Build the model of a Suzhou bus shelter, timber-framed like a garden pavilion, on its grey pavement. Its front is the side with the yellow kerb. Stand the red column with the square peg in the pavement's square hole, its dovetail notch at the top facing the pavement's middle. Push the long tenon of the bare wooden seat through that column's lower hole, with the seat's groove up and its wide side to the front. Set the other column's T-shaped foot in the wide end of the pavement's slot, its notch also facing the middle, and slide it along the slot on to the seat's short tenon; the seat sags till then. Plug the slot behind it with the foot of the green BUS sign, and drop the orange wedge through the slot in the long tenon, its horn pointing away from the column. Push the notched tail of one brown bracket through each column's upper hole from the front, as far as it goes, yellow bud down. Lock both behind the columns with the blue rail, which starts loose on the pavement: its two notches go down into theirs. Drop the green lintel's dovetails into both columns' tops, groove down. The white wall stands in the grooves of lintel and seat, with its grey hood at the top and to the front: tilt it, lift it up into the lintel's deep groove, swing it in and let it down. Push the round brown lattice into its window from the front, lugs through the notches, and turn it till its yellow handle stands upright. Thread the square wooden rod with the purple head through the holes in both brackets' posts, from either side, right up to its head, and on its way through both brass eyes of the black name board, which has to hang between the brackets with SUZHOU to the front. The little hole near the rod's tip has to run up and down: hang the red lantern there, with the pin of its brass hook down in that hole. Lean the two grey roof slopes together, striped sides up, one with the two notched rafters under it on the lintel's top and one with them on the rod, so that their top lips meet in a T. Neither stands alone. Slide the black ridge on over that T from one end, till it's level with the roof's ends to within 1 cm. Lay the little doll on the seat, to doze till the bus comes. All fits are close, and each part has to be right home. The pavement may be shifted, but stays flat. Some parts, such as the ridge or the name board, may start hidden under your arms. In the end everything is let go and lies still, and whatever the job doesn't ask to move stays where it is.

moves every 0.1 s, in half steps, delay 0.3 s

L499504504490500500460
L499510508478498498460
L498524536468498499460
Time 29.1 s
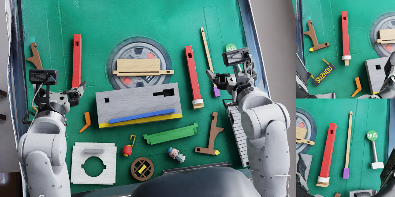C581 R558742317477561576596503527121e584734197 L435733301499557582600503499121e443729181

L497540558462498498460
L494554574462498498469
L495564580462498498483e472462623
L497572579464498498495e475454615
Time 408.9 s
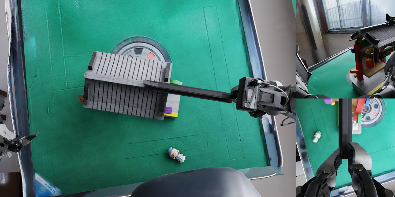C581 R549700283431571515516495599009e597597218 L417707273564458564574513434120e391690168

R461500504
R461502506
R461502506
R463502504
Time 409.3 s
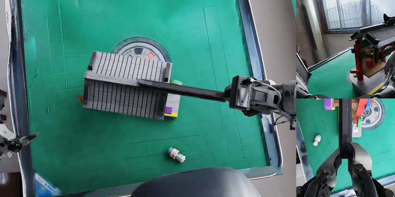C581 R543700284431570515516495599009e594597220 L417707273564458564574513434120e391690168

R463500504
R463500506
R463502506
R463502506
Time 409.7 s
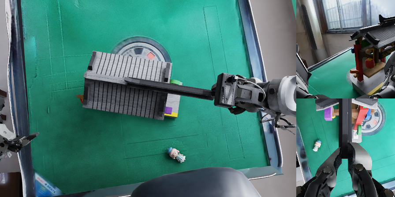C581 R535700285430570515516496599009e588596223 L417707273564458564574513434120e391690168

R463500506e486502510
R462500508e488502510
R460500508
R460500508
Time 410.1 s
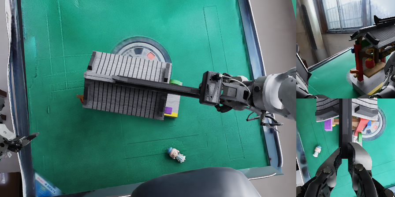C581 R528700286431571515516496599009e584596225 L417707273564458564574513434120e391690168

R461500506
R463500506
R462500508
R465500506
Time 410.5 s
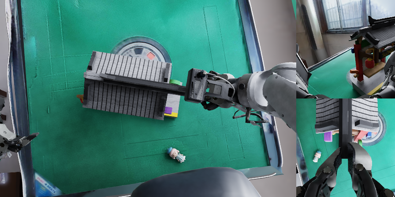C581 R520700287431570515516496599009e580596227 L417707273564458564574513434120e391690168

R477500504
R481500505
R481500505
R481500503e501502506
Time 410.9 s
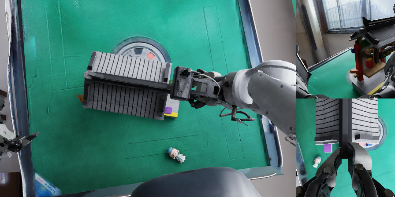C581 R514700288431571515516496599009e576596228 L417707273564458564574513434120e391690168

R483500503e503502507
R488498502
R489498502
R489498502
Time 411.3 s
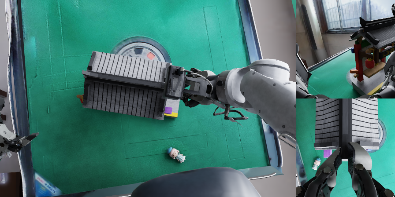C581 R511700289431571515516495599009e575597229 L417707273564458564574513434120e391690168

R489498502
R489498502
R493498503
R498500502
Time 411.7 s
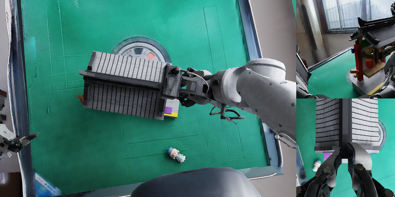C581 R509700289431571514516496599009e574597229 L417707273564458564574513434120e391690168

R498500502
hold
R498498502500500500518
R500498502500500500518
R500498502502500500514
hold
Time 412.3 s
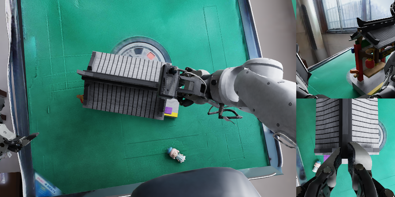C581 R508700289431571514516496599017e574597230 L417707273564458564574513434120e391690168

hold
hold
hold
R517484497
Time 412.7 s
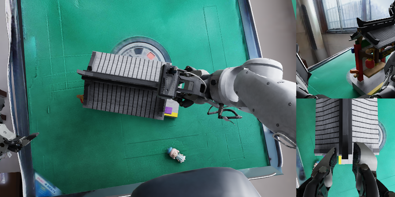C581 R509700289431571515516495599025e575596228 L417707273564458564574513434120e391690168

R532470493
R541460497
R541458495
R527472498
R510488502e517500495
Re512502504
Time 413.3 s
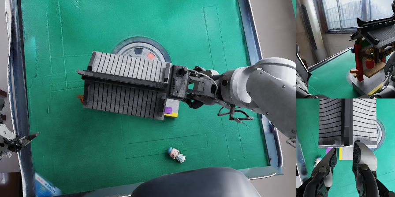C581 R515694288431571514515495599025e578595224 L417707273564458564574513434120e391690168

hold
hold
hold
hold
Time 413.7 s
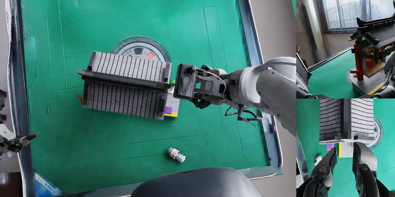C581 R516692288431571515516495599025e581594222 L417707273564458564574513434120e391690168

R516488499499500504540 L511506494498506512472
R535476496501500506540 L524510488498510524472
R558468495507502519540 L546520479494516538482
R570466495513502531540 L563530472491522545500
R572482495515506543540 L576538466489528553500e478432500
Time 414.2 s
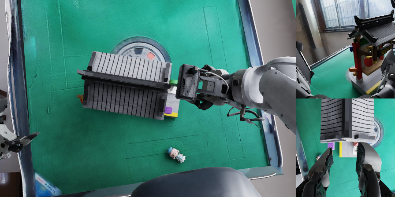C581 R521689287428568515515494599062e590596220 L420708271572467561569520430095e389685168

R568494495518508552538e662582490 L587544464488530559500e481426505
R562518492517510559523e663614506 L589542464490530559500
R557528497518512566510 L591542462490532559500
R549552496514512565500 L589540464493532558500
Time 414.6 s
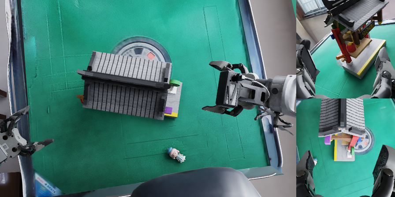C581 R533686286415547523518486597110e610605218 L433716266587499550547535419093e385675169

R547568500512512565500 L588534468497534556500
R540572502505510558500 L586532469501536555500
R536570506502508549500 L586534467503540555500
R525552506504506539500 L584534469503542553500
